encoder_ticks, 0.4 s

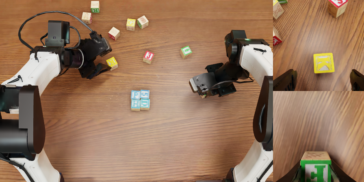R joints -3 113 72 -57 -19 -114, 317 -213 22, -12 32 -94, 94 34 0, 29. L joints -3 111 68 -22 38 55, 414 123 67, 28 -65 -71, -92 -40 0, 58. Camera 33 25 893, 31 -1 -95, -2 -100 0
2013,3338,2862,1401,1833,753,29,2019,3315,2820,1793,2484,2675,58

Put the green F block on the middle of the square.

2035,3293,2889,1361,1823,775,17,2019,3315,2820,1793,2484,2675,59
